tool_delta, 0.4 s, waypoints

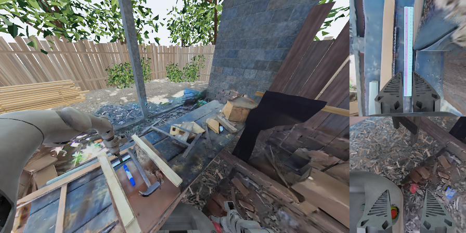R 321 926 186, 0 94 34, 100 0 1, 119. L -439 728 482, 0 100 0, 69 0 -72, 34. Base. Camera 749, 0 54 84, 100 -1 0

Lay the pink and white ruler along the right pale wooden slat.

R500500500500500500500 L501500503500500500501 B500500500
